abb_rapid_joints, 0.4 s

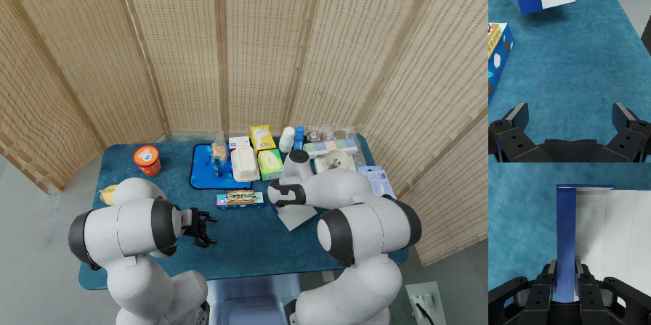R joints 0 10 11 -141 -6 150 27, 473 -157 85, 0 -2 -100, -83 -56 1, 17. L joints 32 6 -21 -162 -75 126 119, 309 146 69, 7 -81 -58, -100 -10 1, 85. Camera -84 47 1225, 54 -1 -84, 3 -100 3
T_ROB_R: MoveAbsJ [0.0,10.2,10.9,-140.8,-5.7,150.4,26.7], vmax, fine, tool0;
T_ROB_R: g_MoveTo 16.5;
T_ROB_L: MoveAbsJ [31.5,6.1,-20.8,-161.9,-74.9,125.6,118.7], vmax, fine, tool0;
T_ROB_L: g_MoveTo 84.8;

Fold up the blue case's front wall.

T_ROB_R: MoveAbsJ [3.8,-0.2,13.7,-152.6,0.0,152.1,43.5], vmax, fine, tool0;
T_ROB_R: g_MoveTo 0.0;
T_ROB_L: MoveAbsJ [28.7,17.4,-22.2,-158.0,-84.0,128.1,127.3], vmax, fine, tool0;
T_ROB_L: g_MoveTo 85.0;
